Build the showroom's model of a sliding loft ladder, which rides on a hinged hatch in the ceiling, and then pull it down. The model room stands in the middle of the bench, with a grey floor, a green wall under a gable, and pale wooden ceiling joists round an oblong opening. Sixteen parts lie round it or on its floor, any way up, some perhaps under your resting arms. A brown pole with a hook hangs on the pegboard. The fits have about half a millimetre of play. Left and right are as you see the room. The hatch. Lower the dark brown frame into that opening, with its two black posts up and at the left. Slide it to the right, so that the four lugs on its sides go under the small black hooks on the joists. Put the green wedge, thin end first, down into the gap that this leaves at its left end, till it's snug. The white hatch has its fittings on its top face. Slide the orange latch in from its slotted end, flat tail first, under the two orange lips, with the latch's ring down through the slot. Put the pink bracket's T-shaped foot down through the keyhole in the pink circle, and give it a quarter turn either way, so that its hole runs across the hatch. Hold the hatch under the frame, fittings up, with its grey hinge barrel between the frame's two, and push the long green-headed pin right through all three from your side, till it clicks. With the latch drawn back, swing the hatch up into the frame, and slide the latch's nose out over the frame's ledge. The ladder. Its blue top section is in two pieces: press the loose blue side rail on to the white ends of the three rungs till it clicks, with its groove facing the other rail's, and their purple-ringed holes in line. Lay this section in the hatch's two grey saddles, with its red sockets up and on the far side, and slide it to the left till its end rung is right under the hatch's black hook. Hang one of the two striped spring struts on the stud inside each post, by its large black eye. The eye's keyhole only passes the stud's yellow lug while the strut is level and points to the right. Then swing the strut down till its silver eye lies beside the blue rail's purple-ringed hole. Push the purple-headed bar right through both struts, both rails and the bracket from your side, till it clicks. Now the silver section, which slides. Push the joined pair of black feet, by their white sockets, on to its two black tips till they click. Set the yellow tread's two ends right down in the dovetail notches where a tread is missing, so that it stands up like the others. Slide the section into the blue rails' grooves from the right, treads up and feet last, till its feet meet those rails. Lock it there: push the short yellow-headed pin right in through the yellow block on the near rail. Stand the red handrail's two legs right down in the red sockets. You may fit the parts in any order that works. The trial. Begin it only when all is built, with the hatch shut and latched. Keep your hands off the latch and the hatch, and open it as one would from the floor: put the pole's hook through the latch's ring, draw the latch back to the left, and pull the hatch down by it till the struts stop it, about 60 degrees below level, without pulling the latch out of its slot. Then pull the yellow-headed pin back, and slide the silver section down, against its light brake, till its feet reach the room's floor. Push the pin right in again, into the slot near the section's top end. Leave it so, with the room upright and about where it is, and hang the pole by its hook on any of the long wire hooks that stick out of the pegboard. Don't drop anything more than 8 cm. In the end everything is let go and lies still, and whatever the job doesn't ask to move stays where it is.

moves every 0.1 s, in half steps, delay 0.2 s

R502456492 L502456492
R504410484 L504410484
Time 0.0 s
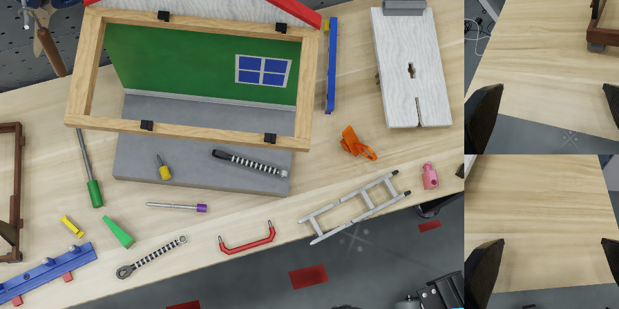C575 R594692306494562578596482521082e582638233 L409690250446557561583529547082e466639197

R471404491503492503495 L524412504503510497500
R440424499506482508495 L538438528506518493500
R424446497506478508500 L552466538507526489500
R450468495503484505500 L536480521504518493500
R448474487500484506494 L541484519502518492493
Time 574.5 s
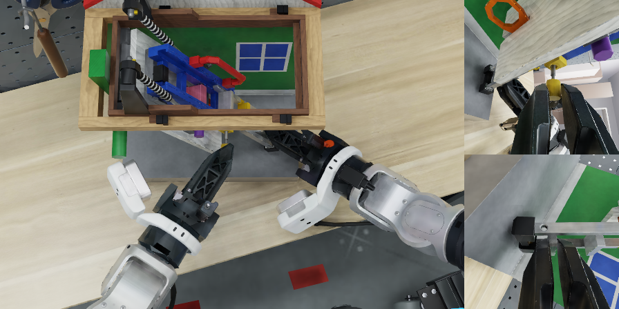C575 R510684307428539558453412500006e569636257 L499664296553511584522403499011e469644214

L499498518500498498490
L497498518
L499498512
L499498506
L500500502
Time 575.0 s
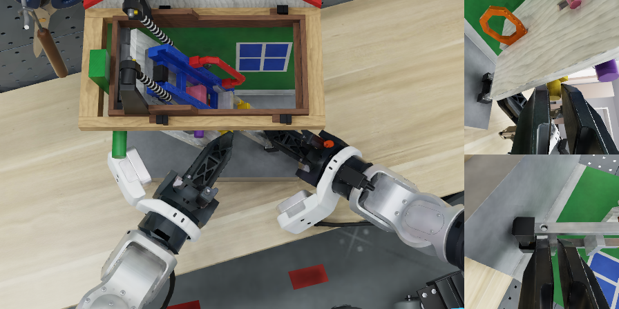C575 R510684307429538558453412500006e569636257 L499664299553512584522403499011e469644216

L500502500
hold
hold
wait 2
R500500500500500500515 L500500502500500500514
R500500500500500500515 L500500502500500500514
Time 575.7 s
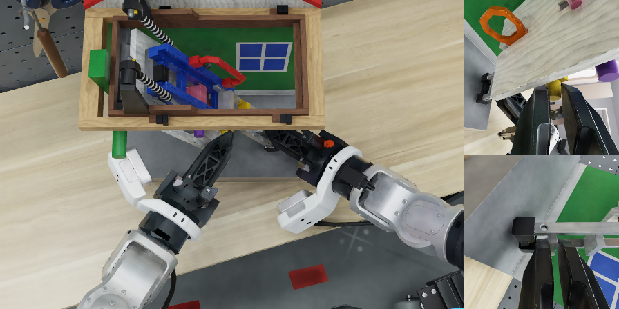C575 R510684307428539558453412500006e569636257 L499664299553511584522402499011e470645216

R500500500502500500511 L500500500500500500511
R501504502 L500496502
R501504502 L498496501
R502504500 L498496501
R502504500 L498496501
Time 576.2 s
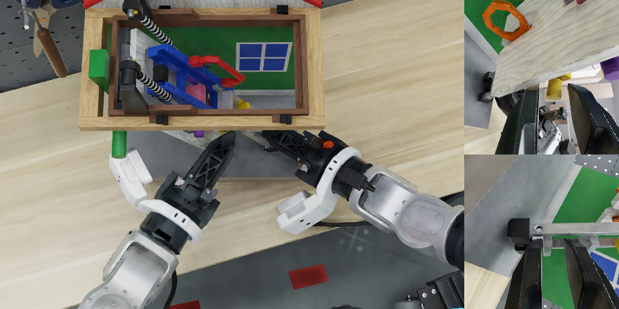C575 R509684306427536558455411499018e570636257 L500664298553512584522402500023e469644216

R502504500
R502504500
R502504500
R502504500
R502504500
R502504500
R502504500
R502504500
R502504500
R502504500
hold
R515496489 L489498485
R528488478 L481496470
R519488480 L486496476
R510476486 L492494475
R514476487 L495494472
R514474485505498505500 L493496469
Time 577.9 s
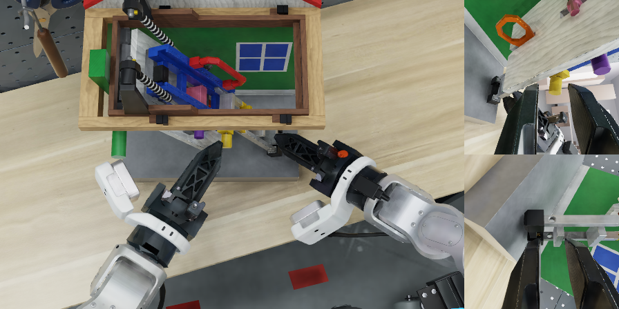C575 R514685303429541558451413502020e574635255 L496664295551512585523403499023e468644213

R500472494504498507500 L503496480499506496500
R499474498505498505500 L503498482499504496500
R500476498507500506500 L503500480499504496500
R505476497507500506500 L502500478499504496500
R502474499507498506500 L501498480499504496500
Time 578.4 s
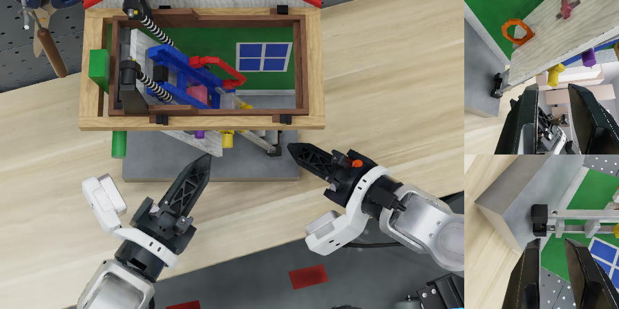C575 R518683300430542557450413503020e579633253 L493663291551511585523403499023e466643209

R504472499507498506500 L501500480497504495500
R502474499507500506500 L503500480497504495500
R498478501506500508500 L506500485497504497500
R494480507506500508500 L509500490499504498500
R494482507507498506500 L508502492e509504498
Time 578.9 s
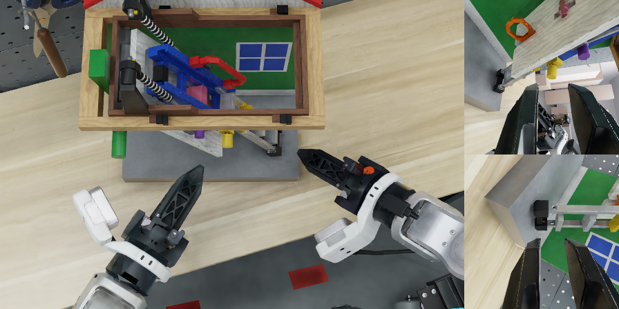C575 R521682298430542557450413503020e581632252 L491662288551511585523403499023e465642206

R496482507505500505500 L508506492497504497500
R494484507505500505500 L508508492497504497500
R494484507505500505500 L510508492497504497500
R496486507505500505500 L508506494
R495490503 L507506496
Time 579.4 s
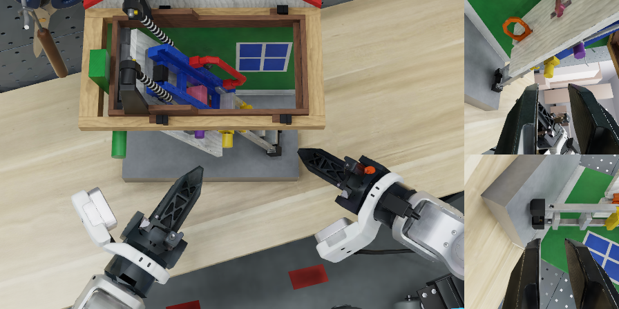C575 R520681298429541558451413502020e582632252 L491662288551510585523403498023e466642206

R497494503 L505504497
R498496501 L502502499
hold
hold
hold
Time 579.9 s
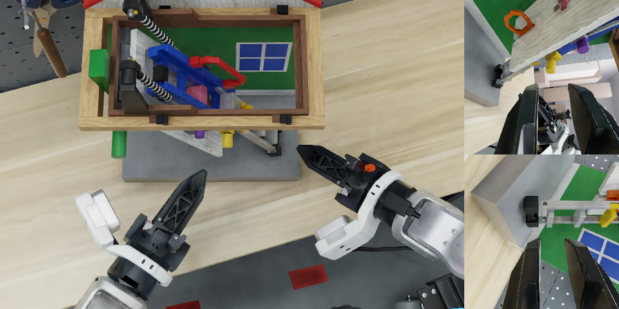C575 R520680298428539558453412501020e582632252 L492663287552511584522402499023e466642205

hold
R490498506499500498480 L484476496506508510500
R483498510499502498480 L467452494513518522500
R478496513499504498493 L452436488520520528495
R478498513497504497500 L447432482522518526495
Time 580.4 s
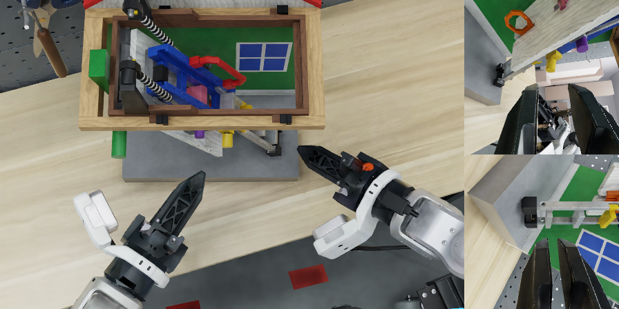C575 R519679299429539558452412501004e581632252 L491662286555512583526403498023e465641205

R487498509 L462452486516510517500
R485500509 L462452486518510519494
R483500510496504499500 L458446485521514522494
R481506516 L453440484525518531493
R485512519 L458440487526520529500
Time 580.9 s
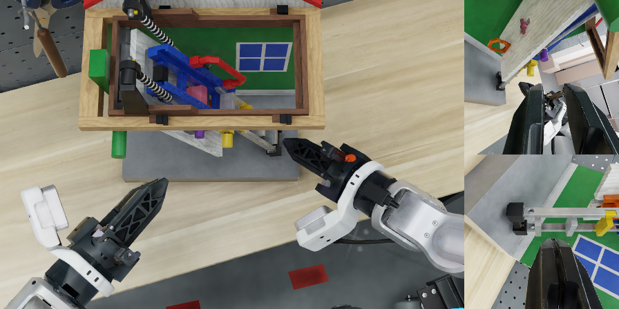C575 R514678301430540559452412503000e578633254 L480650282563513576542412480014e454632204

R488516522 L460440494526520529495
R487518519 L461442500526520529500
R493514511 L457444516528518530493
R499510504 L454444526528516528500
R502504500 L456448536527512525500
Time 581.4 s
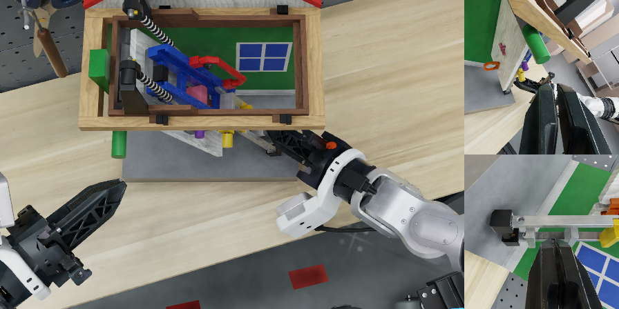C575 R510680305431541560451413504000e573635256 L474639280573514567552426458002e447624206

L462460536521508522500
L467468533516504519500
L471476526511502513500
L474478520511502513500
L475476516511502513500
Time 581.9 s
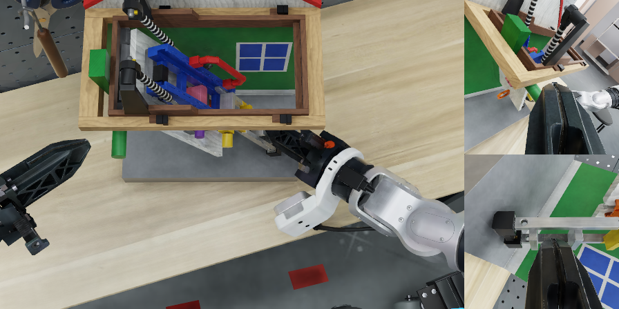C575 R510681305431541560451413504000e573635257 L468630288578514561557443441000e443619216

L476476513509500515500
L479478511509500513500
L479478511510500511500
L478476513510500511500
L479476511508500510500
